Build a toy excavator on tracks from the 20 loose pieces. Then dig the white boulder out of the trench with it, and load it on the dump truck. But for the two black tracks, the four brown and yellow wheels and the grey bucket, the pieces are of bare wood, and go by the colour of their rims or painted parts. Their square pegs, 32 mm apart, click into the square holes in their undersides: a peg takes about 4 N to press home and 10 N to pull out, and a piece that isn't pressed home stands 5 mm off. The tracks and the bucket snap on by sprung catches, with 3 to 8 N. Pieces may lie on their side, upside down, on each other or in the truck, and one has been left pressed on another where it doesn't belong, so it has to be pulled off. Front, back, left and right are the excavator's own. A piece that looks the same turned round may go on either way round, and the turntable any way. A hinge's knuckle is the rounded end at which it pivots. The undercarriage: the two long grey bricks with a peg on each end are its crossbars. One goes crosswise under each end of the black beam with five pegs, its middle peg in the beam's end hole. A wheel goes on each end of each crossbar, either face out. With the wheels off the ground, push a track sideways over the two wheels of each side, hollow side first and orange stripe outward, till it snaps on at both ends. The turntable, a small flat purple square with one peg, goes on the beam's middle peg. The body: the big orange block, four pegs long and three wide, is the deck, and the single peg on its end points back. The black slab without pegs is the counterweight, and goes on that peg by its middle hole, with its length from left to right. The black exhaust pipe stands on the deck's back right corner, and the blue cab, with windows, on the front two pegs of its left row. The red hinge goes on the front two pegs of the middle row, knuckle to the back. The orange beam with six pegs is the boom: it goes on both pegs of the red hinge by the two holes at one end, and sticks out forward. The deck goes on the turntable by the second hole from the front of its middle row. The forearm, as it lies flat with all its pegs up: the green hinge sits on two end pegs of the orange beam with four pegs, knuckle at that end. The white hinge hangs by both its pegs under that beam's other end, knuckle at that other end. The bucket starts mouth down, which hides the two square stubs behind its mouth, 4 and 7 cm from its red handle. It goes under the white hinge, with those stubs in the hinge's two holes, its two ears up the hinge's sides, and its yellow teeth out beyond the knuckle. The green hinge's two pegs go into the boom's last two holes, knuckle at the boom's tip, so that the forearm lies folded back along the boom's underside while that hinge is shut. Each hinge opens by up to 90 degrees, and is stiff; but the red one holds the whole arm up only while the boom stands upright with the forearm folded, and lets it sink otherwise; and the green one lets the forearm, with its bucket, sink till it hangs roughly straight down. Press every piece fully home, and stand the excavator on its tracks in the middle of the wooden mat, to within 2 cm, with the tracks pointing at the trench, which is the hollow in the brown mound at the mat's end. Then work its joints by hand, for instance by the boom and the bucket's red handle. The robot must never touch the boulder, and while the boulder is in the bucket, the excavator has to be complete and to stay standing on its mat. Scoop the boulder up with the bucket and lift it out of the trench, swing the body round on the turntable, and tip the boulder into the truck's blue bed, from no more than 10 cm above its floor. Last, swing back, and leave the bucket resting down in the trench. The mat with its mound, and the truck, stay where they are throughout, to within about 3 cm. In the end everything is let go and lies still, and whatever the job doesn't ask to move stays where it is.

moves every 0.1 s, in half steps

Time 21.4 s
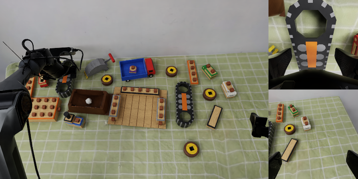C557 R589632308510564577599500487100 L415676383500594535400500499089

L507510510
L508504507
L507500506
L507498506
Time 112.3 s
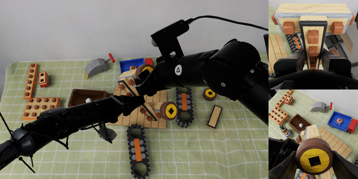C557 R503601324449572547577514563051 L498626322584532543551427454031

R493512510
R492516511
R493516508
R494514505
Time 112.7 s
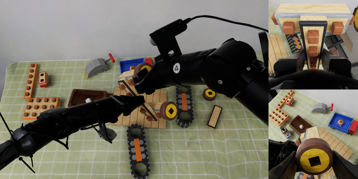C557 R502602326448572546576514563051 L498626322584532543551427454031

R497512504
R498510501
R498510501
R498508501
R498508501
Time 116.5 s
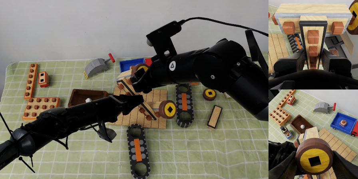C557 R500605328446572544574516565051 L497627323583533544552426457031

R495536504493502494490 L534446464518522487490
R495534504493500494490 L534446464518522487490
R495534504493502494490 L534446464518522487490
R495534504492500493490 L534446464518522487490
R498536505492502493490 L534446464518522487490
R495534504493500494490 L534446464518522487490
R495534504493500494490 L534446464518522487490
R495536504493500494490 L536446463518522487490
R497536504492502493490 L534446464518522487490
R496538506489500492490 L537440461520524486490
R496540506486500489490 L540436457520526486490
R495540504487498491490 L540438457520526486490
R496540502487500491490 L540438457522526485490
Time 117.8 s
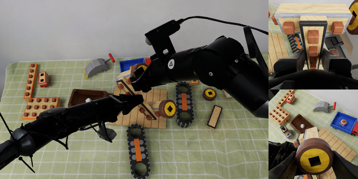C557 R499605328447573543574516565051 L497627323583533544552425458031

R496540502489500492490 L540438457523526487490
R496540502489500492490 L540438457523526487490
R499540503489500492490 L540438457523526487490
R499540503489500492490 L540438457523526487490
R499540503489500492490 L540438457523526487490
R496540502489500492490 L540438457523526487490
R496540502489500492490 L540438457523526487490
R496540502489500492490 L540438457523526487490
R496544502487500491490 L541432455524528485490
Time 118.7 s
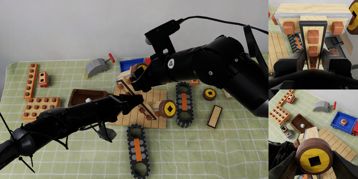C557 R499605328447573542574516565051 L497627323583533544552425458031

R497546504486498489490 L544428453525530484490
R497546504486498489490 L544428453525530484490
R498544501487498491490 L544428453525530484490
R497542499488500493490 L544428453525530484490
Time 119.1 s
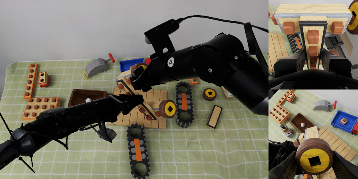C557 R499605328447574541574517565051 L497627323583533544552425458031

R496542500489500492490 L542428454525528484490
R496544502489500492490 L542428454525528484490
R496544502489500492490 L542430454526528485490
R496544502489500492490 L544430453526528485490
R497544504489500492490 L542430454525528484490
R497544504489500492490 L542430454526528485490
R498544501489500492490 L542430454526530485490
R496544502489500492490 L544430453524530485490
R498536501492500493490 L535444462521524488490
R500530500494500496490 L528458469518520492490
R500526500496502497490 L524466476514516493490
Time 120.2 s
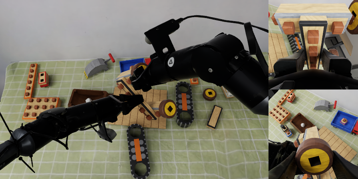C557 R499605328447574541574517565051 L497627323583533544552425458031

R502522499 L521472479513514494490
R501516497499502498490 L519476480512514497490
R503512496 L518478483512512497490
R503510496 L517480485509512496490
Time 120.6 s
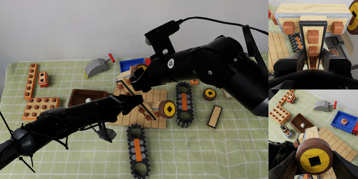C557 R499606328447573542574517565051 L497627323583534545552426458031

R505504496499502498490 L514484487510510498490
R507500492502502499490 L513488490508508498490
R509496491 L509492491506506499490
R509494491 L507494492504504500490
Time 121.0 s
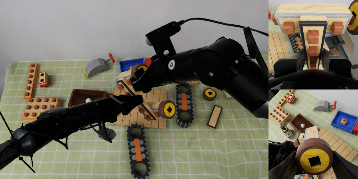C557 R500606328446573542575518564051 L497627323583534545553427457031

R509494491 L508492494504504498490
R508494494 L508492494
R508494494 L508492494
R508494494 L507492492
R508494494 L507492492
R508494494 L508494494
R506496495 L506494495
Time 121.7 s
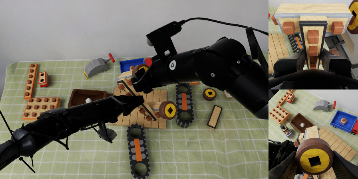C557 R500605328447573543575517564051 L498627323583533544552427455031

R505496496 L503494496
L501496497
hold
hold
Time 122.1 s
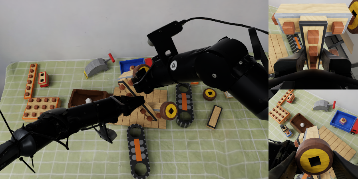C557 R501605327447573543575516564051 L498627322584533543552427455031

hold
R498506501 L503494496501502497490
R495512503 L506490493501504497490
R494518505497500499490 L512476488506508493490
R492524506 L518466483509512491490
R490526507 L519462480509514491490
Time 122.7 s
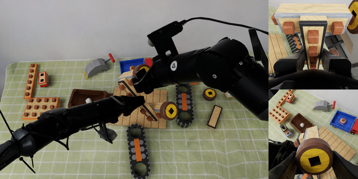C557 R501605327447573543575516564051 L498627322584532543551427455031

R490530507496500495490 L524456476512516488490
R490536507494500496490 L525450473515518489490
R490538507493500494490 L529448471516518488490
R490542507493500494490 L529442469518520487490
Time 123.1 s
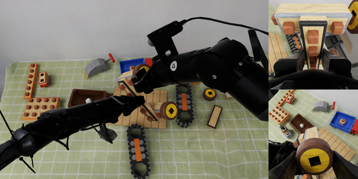C557 R501605327447573544575516564051 L498627322584532543551426456031

R488544508491500495490 L532438465518522487490
R488548508490500493490 L534434464520522486490
R488552508490498493490 L535430462521524484490
R488552508490498493490 L535430462522524485490
R488552508490500493490 L535432462522524485490
R488550508490500493490 L535432462522524485490
R488550508490500493490 L535432462522524485490
R488552508490498493490 L535432462522524485490
R488550508490498493490 L535432462522524485490
R488550508490500493490 L535432462522524485490
R488550508490500493490 L535432462522524485490
R488550508490500493490 L535432462522524485490
R488552508490498493490 L535432462522524485490
R488550508490498493490 L535432462522524485490
R488550508488498493490 L535432462522524485490
R488550508487498491490 L535432462522524485490
R488548508488498493490 L535432462522524485490
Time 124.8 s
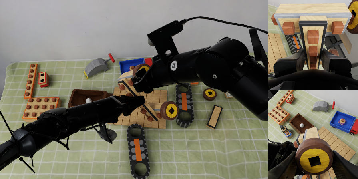C557 R501604327447573544575516564051 L499626322585532543550426456031

R490546507488498493490 L534434464522522485490
R488546508490498493490 L532436465520522486490
R488548508490498493490 L532436465521522488490
R488548508489498494490 L534436464521522488490
R488550508489498494490 L534436464521522488490
R488548508490498493490 L532436465521522488490
R487548506490498493490 L532436465521522488490
R488548508489498494490 L532436465521522488490
R488550508488498493490 L532436465521522488490
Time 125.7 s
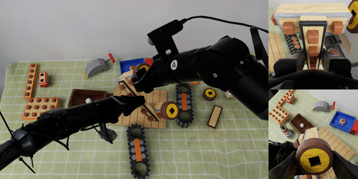C557 R501604327447573543575516564051 L499626322585531543550425456031

R488550508487498491490 L534436464523524487490
R487550506484498490490 L533434462523524487490
R490550507484498490490 L533434462523524487490
R490550507485498492490 L533436462523524487490
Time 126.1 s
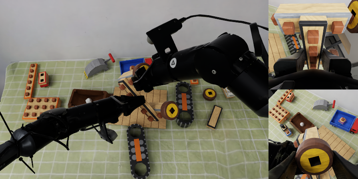C557 R501604327448575542575516564051 L499626322585531543549425456031

R488550508488498493490 L533436462523524487490
R488550508488498493490 L534436464523524487490
R487552506488498493490 L534436464523522487490
R488552508489498494490 L534436464523522487490
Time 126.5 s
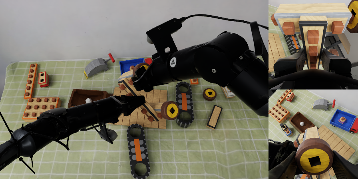C557 R501604327448575542575516564051 L499625322585531542549425456031

R488552508489498494490 L532436465524524489490
R488552508489498494490 L532436465524524489490
R487552506488498493490 L532436465523522487490
R487552506488498493490 L532436465523522487490
R489542505491500495490 L525454473518518492490
R491534504495500498490 L518466481515514495490
R491532504497500499490 L514474487514510498490
R489532505 L511482490511508499490
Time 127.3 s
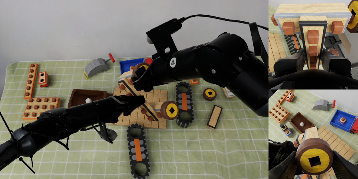C557 R501604327448574542575516564051 L498626322585531543550425456031

R491526504497500499490 L509486491509508500490
R493522503 L507488492508508498490
R493520503498500501490 L506490495506506499490
R496516500 L505494496507504501490
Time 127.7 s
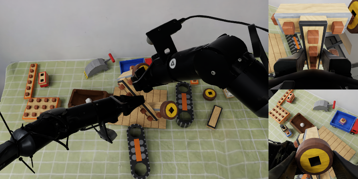C557 R500604327447574543575516565051 L498626322584532543550426456031

R499512498498500501490 L504498498505502502490
R501506497501502502490 L500504500504502503490
R501504497 L499504503502500504490
R500504500 L499504503
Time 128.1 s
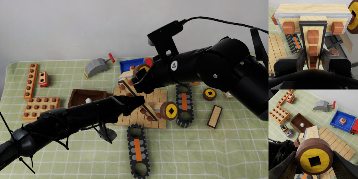C557 R501604327447573543575516564051 L498626322584532543551427454031

R498506501 L499504503
R498506501 L499504503
R498504501 L497504504
R498504501 L497504504
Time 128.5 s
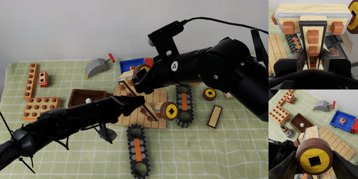C557 R501604327447573543575516564051 L498626322585532543551427454031

R499504503 L499502503
R498504501 L499502503
R498504501
hold
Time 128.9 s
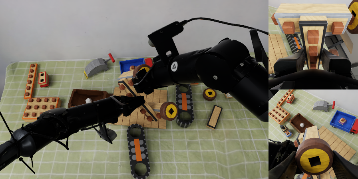C557 R501605327447573544575516564051 L498626322584532543551427454031

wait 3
R496506502 L504496498501502497490
R495510503502500499490 L506492493501504497490
R493516503 L514478487506508493490
R491520504499498498490 L520466482508512489490
R493522503 L523460478511516490490
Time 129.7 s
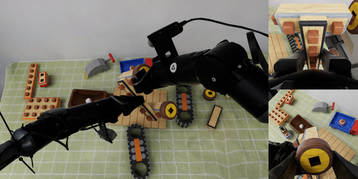C557 R500605327447572545575516564051 L498627322584533544552427456031

R492526502496498495490 L527454472512518488490
R493532503495498494490 L529448469514520487490
R493534503493498494490 L530444466517522485490
R490538502493498494490 L532440465517522485490
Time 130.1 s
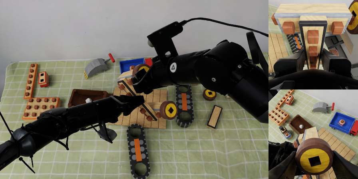C557 R500605328447572545575515564051 L498627322584533544552426456031

R490540502492498493490 L535436462519524484490
R491544504490498493490 L536432459521526484490
R491548504490498493490 L540428457523526483490
R490546502490498493490 L540428457523526483490
R491546504492498493490 L540428457523526483490
R491546504492498493490 L540428457523526483490
R491546504490498493490 L540428457523526483490
R490544502490498493490 L539430455523526483490
R492544502490498493490 L539430455523526483490
R492544502492498493490 L540428457523526483490
R492544502492498493490 L539430455523526483490
R493546503490498493490 L539430455523528483490
R490546502490498493490 L539430455523528483490
R490546502490498493490 L539430455523526483490
R493544503488496493490 L539430455523526483490
R493544503485494492490 L537430456523526483490
R494542501485496492490 L537430456523526483490
R492542502486496493490 L537432456522526485490
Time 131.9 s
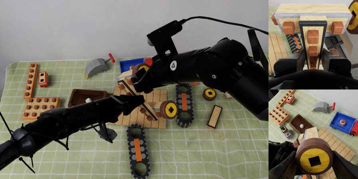C557 R500605328447572544574515565051 L498626322584532544551426457031

R494542501488498493490 L537432456522526485490
R494542501488498493490 L538432458521526484490
R494542501488498493490 L538432458524526485490
R494542501488498493490 L537432456524526485490
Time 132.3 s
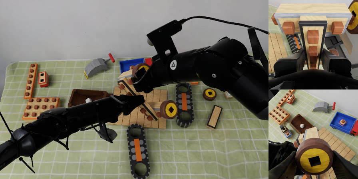C557 R500605328447573544574516565051 L498626322584532544551426457031

R494542501489498494490 L537432456524526485490
R494542501489498494490 L537432456524526485490
R494542501489498494490 L537432456524526485490
R492542502488498493490 L537432456522526485490
R492542502488498493490 L538432458522526485490
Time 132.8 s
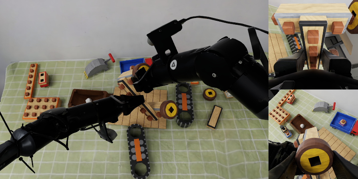C557 R500605328447573543574516565051 L498626322584532544551426457031

R494540501485498492490 L538432458522526485490
R494542501486498493490 L537434456524526485490
R494542501488498493490 L537434456524526485490
R493542499488498493490 L537434456522526485490
